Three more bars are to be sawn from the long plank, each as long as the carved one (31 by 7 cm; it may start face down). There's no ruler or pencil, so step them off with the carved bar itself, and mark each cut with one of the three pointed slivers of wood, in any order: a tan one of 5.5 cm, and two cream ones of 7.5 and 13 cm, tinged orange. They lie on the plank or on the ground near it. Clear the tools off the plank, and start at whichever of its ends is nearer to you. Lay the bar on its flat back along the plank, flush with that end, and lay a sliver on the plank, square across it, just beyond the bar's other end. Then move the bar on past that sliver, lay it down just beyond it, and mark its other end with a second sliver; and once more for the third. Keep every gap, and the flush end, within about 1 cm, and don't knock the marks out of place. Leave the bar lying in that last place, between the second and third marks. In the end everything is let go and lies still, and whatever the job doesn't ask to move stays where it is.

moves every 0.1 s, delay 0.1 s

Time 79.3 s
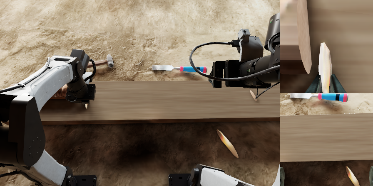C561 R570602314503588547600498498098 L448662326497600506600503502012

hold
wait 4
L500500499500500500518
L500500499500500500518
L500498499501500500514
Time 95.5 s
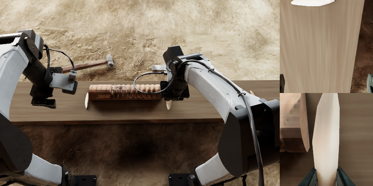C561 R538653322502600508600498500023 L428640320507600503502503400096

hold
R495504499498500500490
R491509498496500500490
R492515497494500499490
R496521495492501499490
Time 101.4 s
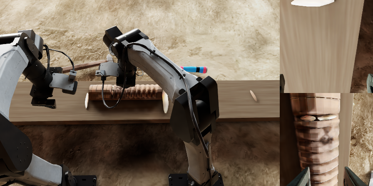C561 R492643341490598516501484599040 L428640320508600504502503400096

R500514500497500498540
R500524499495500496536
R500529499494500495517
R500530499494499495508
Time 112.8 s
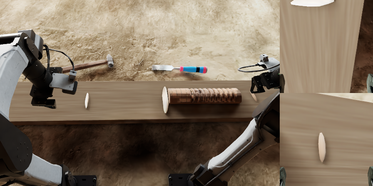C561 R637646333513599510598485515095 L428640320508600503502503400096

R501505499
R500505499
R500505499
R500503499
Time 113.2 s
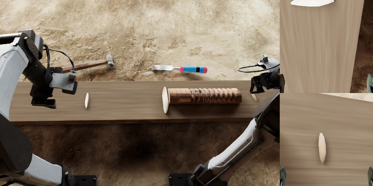C561 R636646332513599510598486515095 L428640320508600503502503400096

hold
hold
hold
hold
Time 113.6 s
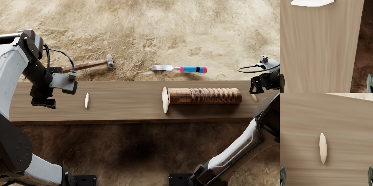C561 R637647332512599510598487514095 L428640320508600503502503400096

hold
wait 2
R501505500499500501460
R501510499498500502460
R502517498496500503460
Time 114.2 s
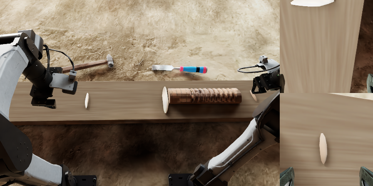C561 R637649332511599509598488514056 L428640320508600503502503400096

R503520497496500504476
R502522497496500504486
R502520498496499504500
R500514499497499502500
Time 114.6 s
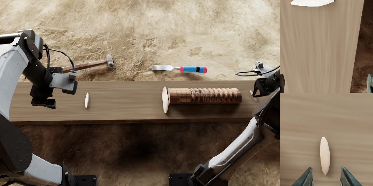C561 R637658331506600503599494514032 L428640320508600503502503400096

R500509500498499502500
R501503501
R501503501
R501503501
R501503501
R501503501
R501503501
R501503501
R501503501
R501503501
R501503501
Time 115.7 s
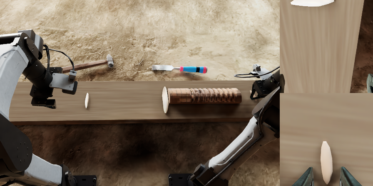C561 R637660330504600501599496514032 L428640320508600503502503400096

R501503501
R500503501
R500503501
R500503501
R500503501
R500502501499499500468
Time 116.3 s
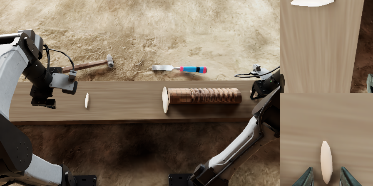C561 R637660330504600501599496514032 L428640320508600503502503400096

R500501501499499500468
R498501500499499501489
R498501500499499500491
R498499500500499500490
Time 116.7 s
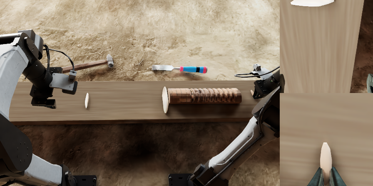C561 R637660331504600501599496514010 L428640320508600503502503400096

R498497500500499500491
R499493500501499499490
R499489501502500498491
R499481501503500497490
R500473502504500495491
R496457499505500495490
R492441496506500495490
R482445490507504494490
R476452487510508491490
R466469479508510493490
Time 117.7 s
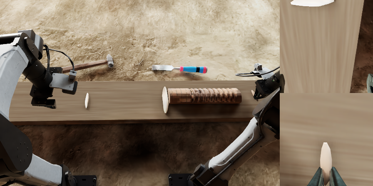C561 R634654327506600503599494513010 L428640320508600503502503400096

R460486475505512496490
R465493481504510498490
R472491486503508498490
R484484494504506497490
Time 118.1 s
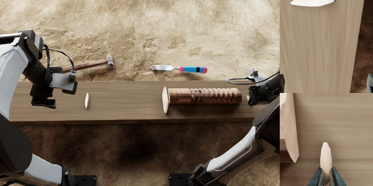C561 R624657319506600503600494504010 L428640320508600503502503400096

R490479498504504496490
R494477501505502496490
R494478501505501496490
R494478501505501496490
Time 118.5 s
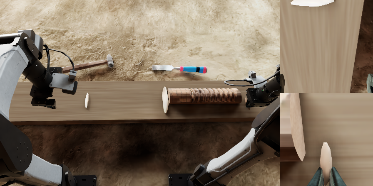C561 R623657319506600503600494501010 L428640320508600503502503400096

R494478501504501496490
R496479502504501496490
R497485501503501497490
R498493499
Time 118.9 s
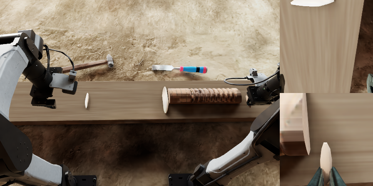C561 R622652319510599507600490500010 L428640320508600503502503400096

R499499498
hold
hold
hold
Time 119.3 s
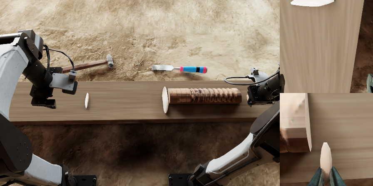C561 R622651319510599508600490500010 L428639320508600503502503400096

R497508498498500502490
R495515498496500503490
R494521497495500504490
R496526497494500505490
R498526497494500505490
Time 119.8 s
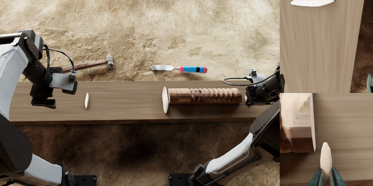C561 R620653318508600505600492500010 L428639320508600503502503400096

R499524498494500505490
R500518499496500503490
R500514499497500502490
R500512499497500502490
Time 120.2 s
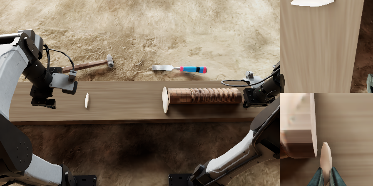C561 R620657318505600503600495500010 L428639320508600503502503400096

R501511500497500502490
R501511500498500502490
R501511500
R501509500
R501505501
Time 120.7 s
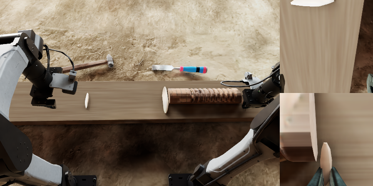C561 R620659317504600501600496500010 L428639320507600503502503400096

R502502501
R502500501
R502499501
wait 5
R501499501500500500518
R501499501500500500518
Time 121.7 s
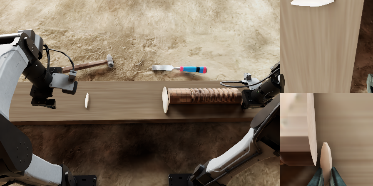C561 R620660317503600500600497500013 L428639320508600503502503400096

R501497501501500499514
R501495501
R501491502502500498500
R502488502502500497500
R502481502504500496500
R503475503506500494500
R503461502506500494500
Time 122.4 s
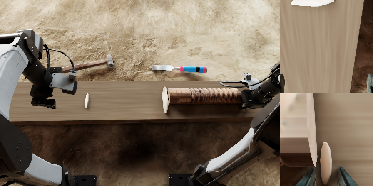C561 R620659318504600501600496500027 L428639320507600503502503400096

R503448501506500494500
R502436494503500497500
R502431488501500499500
R502442488500499499500
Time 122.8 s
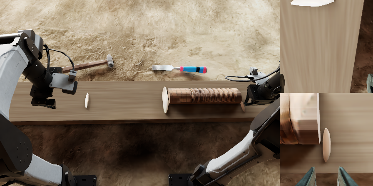C561 R619645316502600499600498500027 L428639320507600503502503400096

R504457489501499498500
R503475493
R502486495
R502490496
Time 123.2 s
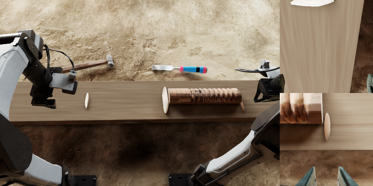C561 R620636314503600500600497500027 L428639320507600503502503400096

R501492495
R501492495
R501492495
R501492496
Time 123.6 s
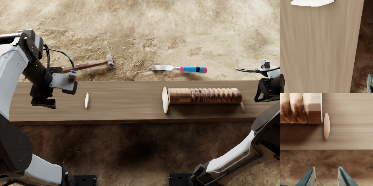C561 R620636314502600499600498501027 L428639320507600503502503400096

R501492498
R500493499
R500494499
R500496499
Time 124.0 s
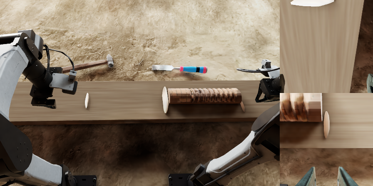C561 R620634314503600500600497501027 L428639320507600503502503400096

hold
hold
hold
hold
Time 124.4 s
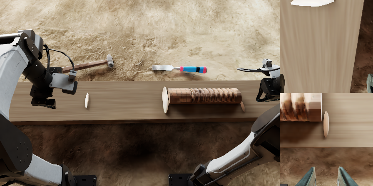C561 R620633314503600501600497501027 L428639320507600503502503400096

hold
hold
hold
hold
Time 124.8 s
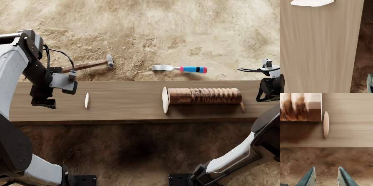C561 R620633314503600501600497501027 L428639320507600503502503400096

hold
hold
hold
hold
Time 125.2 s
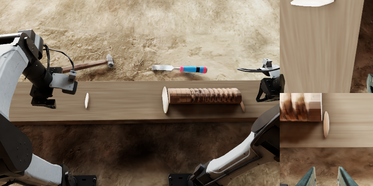C561 R620633314503600501600497501027 L428639320507600503502503400096

hold
hold
hold
hold
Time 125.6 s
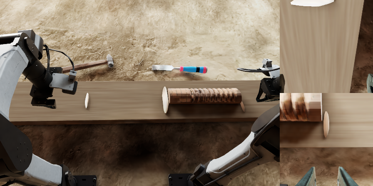C561 R620633314503600501600497501027 L428639320507600503502503400096

done
